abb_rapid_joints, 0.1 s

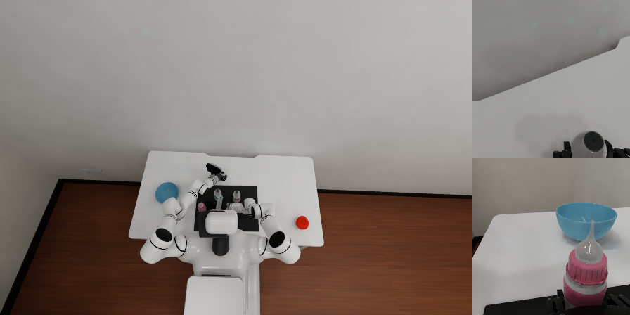R joints 63 129 -52 25 -86 -51 22, 281 155 47, 9 88 -46, 99 -11 0, 47. L joints -51 -122 117 35 -35 -23 -8, 515 39 41, 57 -30 -77, -45 -89 1, 43. Camera -120 -47 1480, 47 0 -88, 1 -100 1
T_ROB_R: MoveAbsJ [63.2,129.1,-52.2,24.7,-86.4,-51.4,21.9], vmax, fine, tool0;
T_ROB_R: g_MoveTo 46.8;
T_ROB_L: MoveAbsJ [-51.3,-121.7,116.7,34.5,-34.7,-23.1,-8.5], vmax, fine, tool0;
T_ROB_L: g_MoveTo 43.1;

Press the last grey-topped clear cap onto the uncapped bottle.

T_ROB_R: MoveAbsJ [63.7,128.8,-52.1,25.6,-86.2,-51.0,21.3], vmax, fine, tool0;
T_ROB_R: g_MoveTo 3.0;
T_ROB_L: MoveAbsJ [-44.5,-109.1,120.9,57.3,-46.0,-38.1,2.3], vmax, fine, tool0;
T_ROB_L: g_MoveTo 0.0;
